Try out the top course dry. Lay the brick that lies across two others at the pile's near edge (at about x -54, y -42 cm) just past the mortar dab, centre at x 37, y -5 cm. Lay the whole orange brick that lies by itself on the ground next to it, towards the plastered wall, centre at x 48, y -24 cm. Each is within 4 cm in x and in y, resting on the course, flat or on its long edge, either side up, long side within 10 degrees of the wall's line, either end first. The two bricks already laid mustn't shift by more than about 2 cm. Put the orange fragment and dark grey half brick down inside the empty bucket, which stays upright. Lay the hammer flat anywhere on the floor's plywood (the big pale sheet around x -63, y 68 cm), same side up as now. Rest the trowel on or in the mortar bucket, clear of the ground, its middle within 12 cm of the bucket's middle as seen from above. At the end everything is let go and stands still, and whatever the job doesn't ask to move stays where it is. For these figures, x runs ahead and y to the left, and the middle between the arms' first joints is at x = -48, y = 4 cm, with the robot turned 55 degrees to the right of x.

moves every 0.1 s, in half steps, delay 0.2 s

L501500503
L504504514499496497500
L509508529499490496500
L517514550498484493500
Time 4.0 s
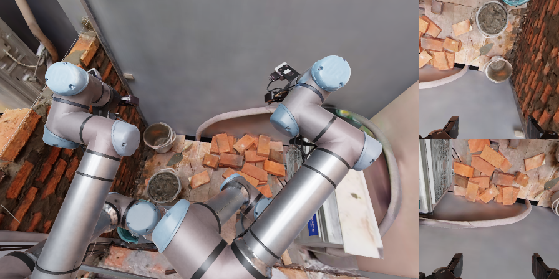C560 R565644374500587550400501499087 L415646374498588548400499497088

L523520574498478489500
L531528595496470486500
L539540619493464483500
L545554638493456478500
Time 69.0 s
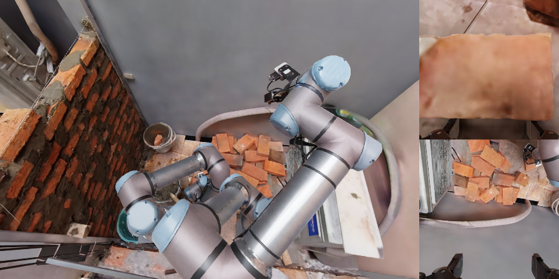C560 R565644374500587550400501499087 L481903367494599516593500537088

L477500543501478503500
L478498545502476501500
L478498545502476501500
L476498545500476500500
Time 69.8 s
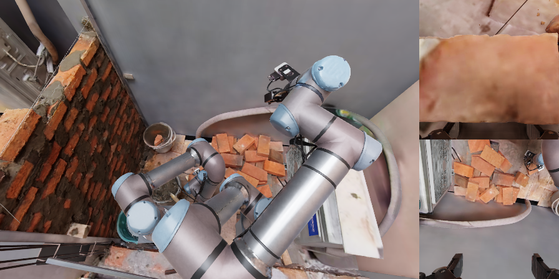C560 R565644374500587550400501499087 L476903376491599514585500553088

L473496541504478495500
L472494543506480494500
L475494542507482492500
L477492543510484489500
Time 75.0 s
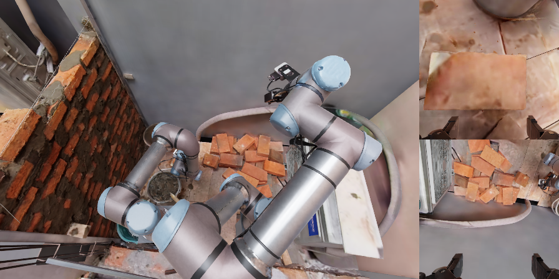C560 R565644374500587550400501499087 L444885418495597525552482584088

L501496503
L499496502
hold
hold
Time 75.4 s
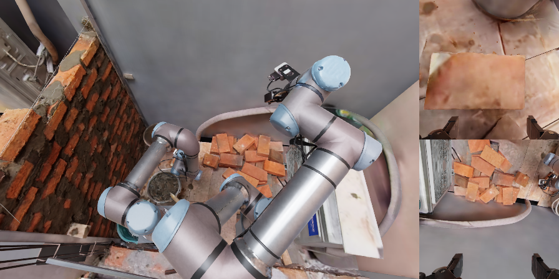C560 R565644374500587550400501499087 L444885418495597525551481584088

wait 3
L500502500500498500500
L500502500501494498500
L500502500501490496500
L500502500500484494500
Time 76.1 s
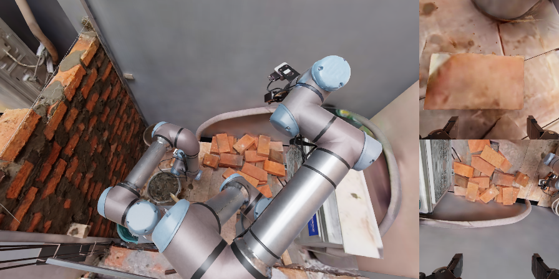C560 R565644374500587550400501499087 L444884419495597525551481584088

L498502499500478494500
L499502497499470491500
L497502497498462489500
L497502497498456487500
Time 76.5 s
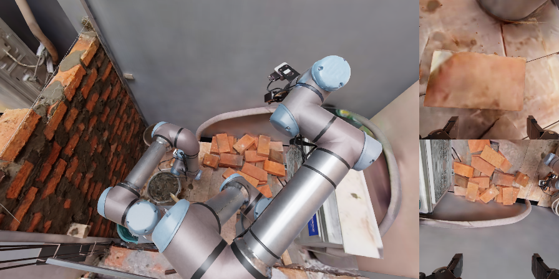C560 R565644374500587550400501499087 L444884419495597525546480587088

L498500499499450485500
L497498501498444482500
L497498501498438480500
L497498501498432480500
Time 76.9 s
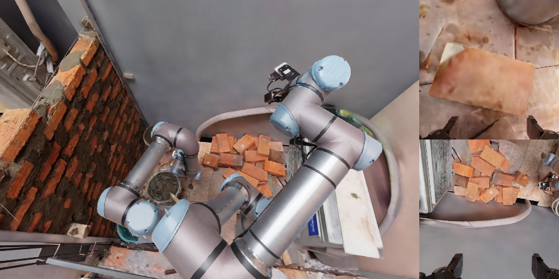C560 R565644374500587550400501499087 L443884418496597523526478594088

L497498501497428478500
L496498501497424478500
L496498501497420478500
L496498501495416477500
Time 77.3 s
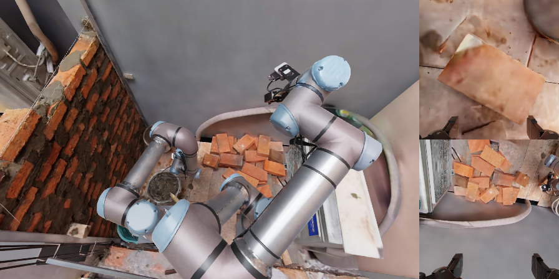C560 R565644374500587550400501499087 L443884418498598522497478598088

L496498501495412477500
L496498501493410477500
L496498501493406477500
L496498501493404477500
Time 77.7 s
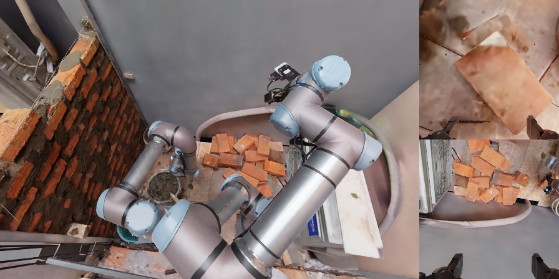C560 R565644374500587550400501499087 L442884418500598520461482590088

L496498501493404477500
L496496501493402478500
L494496500491402478500
L494496500491402478500
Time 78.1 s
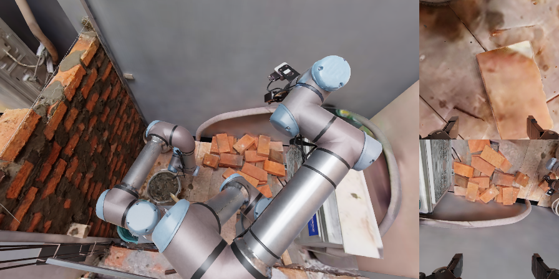C560 R565644374500587550400501499087 L442884418502598517428490568088

L494496500491402478500
L494496498490402480500
L494494498489404482500
L494494498489404482500
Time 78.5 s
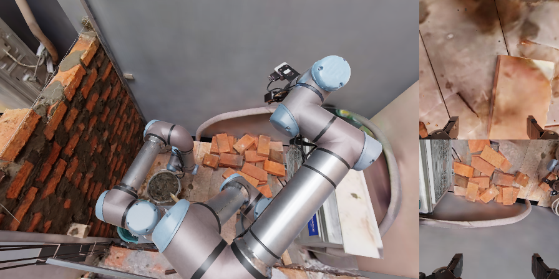C560 R565644374500587550400501499087 L441883418504599515406499534088

L494494500489406483500
L494496498489408483500
L494496498489412483500
L494496498488416485500
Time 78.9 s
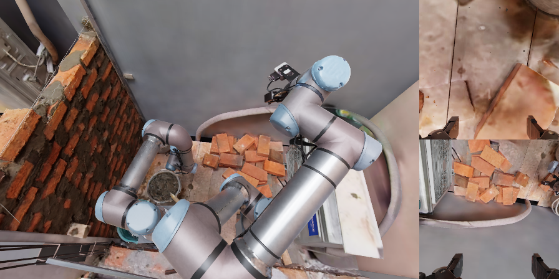C560 R565644374500587550400501499087 L440883418506599513400507494088

L496494501488420485500
L496494501487424487500
L496494501489428488500
L496496501489432488500
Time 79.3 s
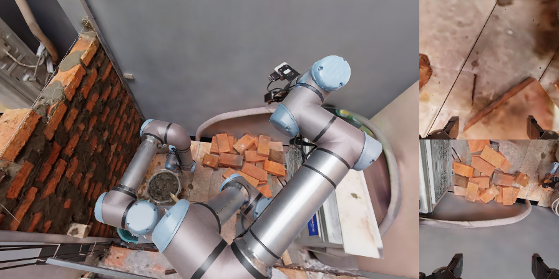C560 R565644374500587550400501499087 L440882418508599510409512460088

L496496501491438490500
L498496499491444490500
L498496499492450493500
L498496499492456493500
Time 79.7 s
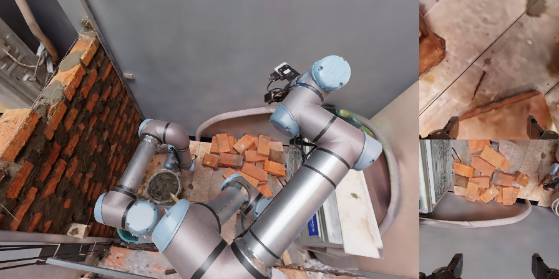C560 R565644374500587550400501499087 L439882417510599509424513436088

L498498499494464494500
L498498499495472496500
L499498502497480497500
L499498502498488499500
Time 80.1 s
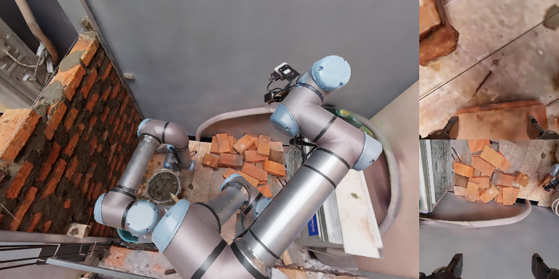C560 R565644374500587550400501499087 L439881417511599508437513424088

L499498502498492499500
hold
hold
hold
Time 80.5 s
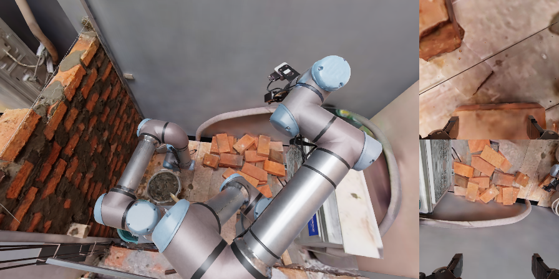C560 R565644374500587550400501499087 L439881417511599507441513420088

L497500501499496497500
L487498502497482497500
L472494501491462495500
L457490502486438491500
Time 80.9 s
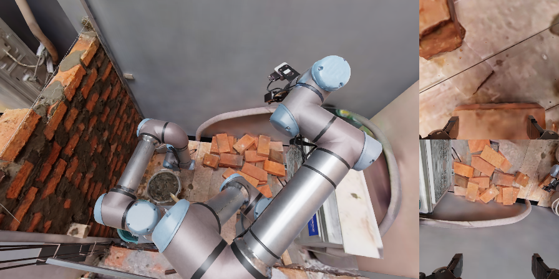C560 R565644374500587550400501499087 L438881417512599507442513419088

L442486501481420489500
L436484501479408488500
L435482499477406488500
L439482498478414490500
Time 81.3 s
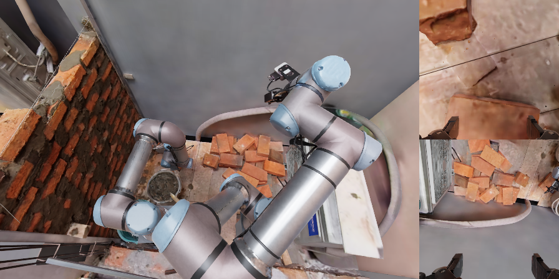C560 R565644374500587550400501499087 L433880418514599504466509406088

L452486498484432492500
L466490499489454496500
L481494500494474498500
L490498499496486499500
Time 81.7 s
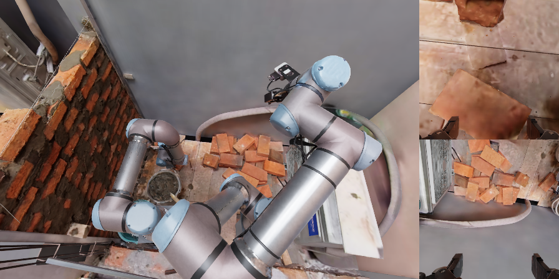C560 R565644374500587550400501499087 L427878418517599501497502400088

L496500499
hold
hold
hold
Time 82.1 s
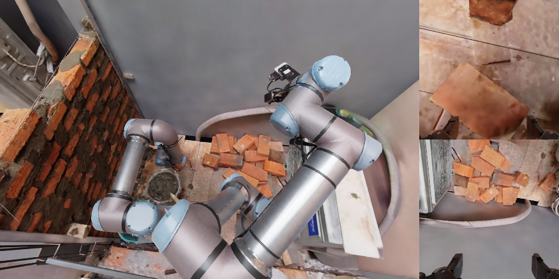C560 R565644374500587550400501499087 L425878418517598501506500400088

hold
L492510497
L484518497
L479528495
L472536490
L469540491
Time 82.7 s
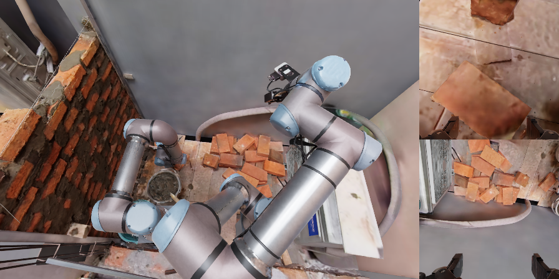C560 R565644374500587550400501499087 L424878418517598501506500400088

L469540491
L472536490
L472536490
L472538490
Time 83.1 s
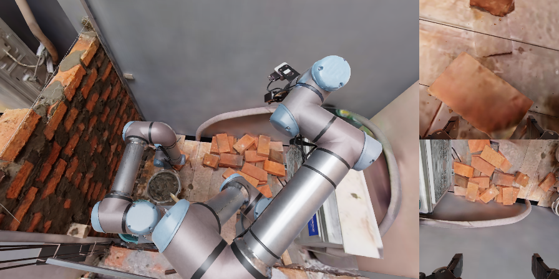C560 R565644374500587550400501499087 L420883417517598501506500400088

L472540490
L469540491
L469542491
L467542491500502500500
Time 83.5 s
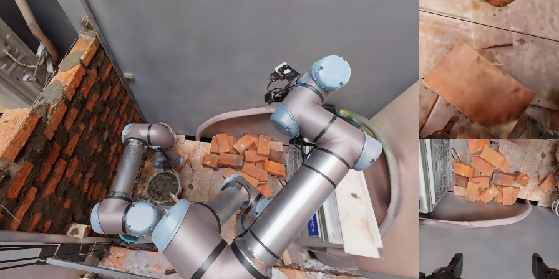C560 R565644374500587550400501499087 L417887417517598501506500400088

L472538490
L482540492
L492542493
L500546494
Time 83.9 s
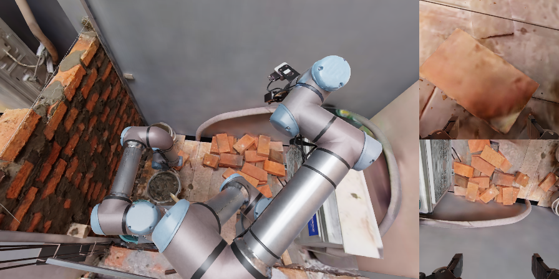C560 R565644374500587550400501499087 L414891416517598501506500400088

L504550495
L508552496
L510552495
L512552496
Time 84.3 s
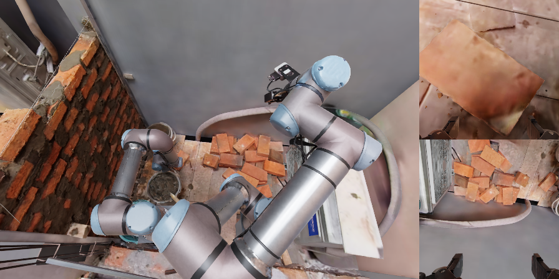C560 R565644374500587550400501499087 L413895416517598501506500400088

L510542495
L518532498500498500500
L527522501500496500500
L537514502500492500500
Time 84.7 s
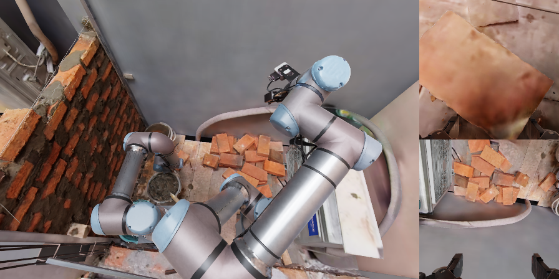C560 R565644374500587550400501499087 L414901416517598501506500400088

L539510505500492500500
L544506507500488500500
L545506509500486500500
L547504510500484500500
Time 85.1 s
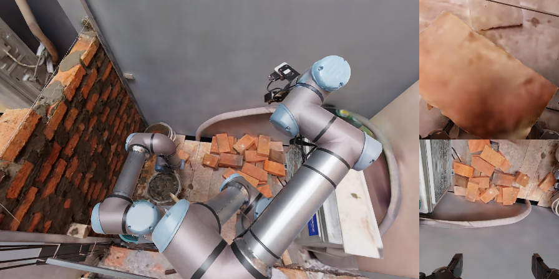C560 R565644374500587550400501499087 L418903417517598502509500400088

L544504509500486500500
L544504509500484500500
L545502509500484500500
L547502512500484500500
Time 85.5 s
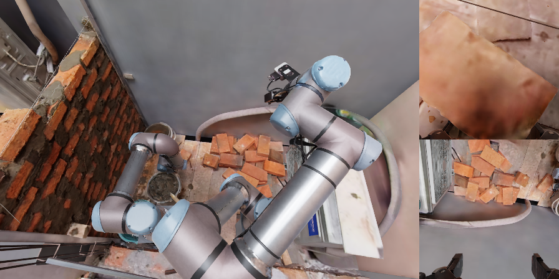C560 R565644374500587550400501499087 L423903418517598503515500401088

L543502511500484500500
L542502512500484500500
L542502514500484500500
L542502514500484500500
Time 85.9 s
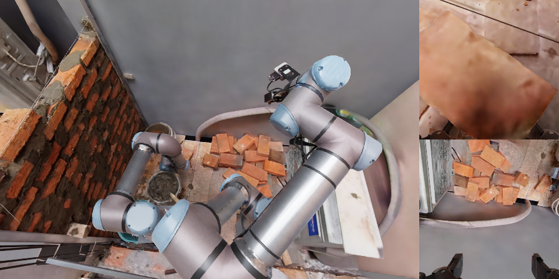C560 R565644374500587550400501499087 L428903420517598504521500402088

L542502514500484500500
L540504514500486500500
L537504511500486500500
L535504510500488500500
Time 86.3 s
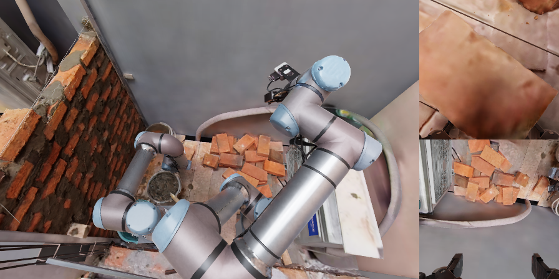C560 R565644374500587550400501499087 L433903422517598505529500404088

L531502509500488500500
L529502508500490500500
L525502507500490500500
L521502505500492500500
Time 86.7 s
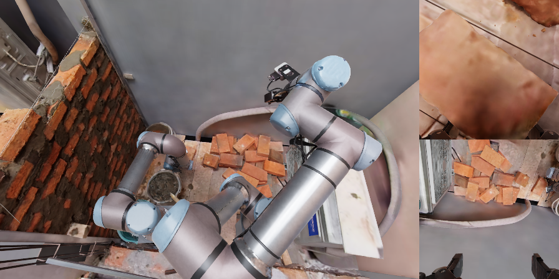C560 R565644374500587550400501499087 L437903424517598506534500406088

L520502505500492500500
L518502504500494500500
L515502505499494502500
L515504505
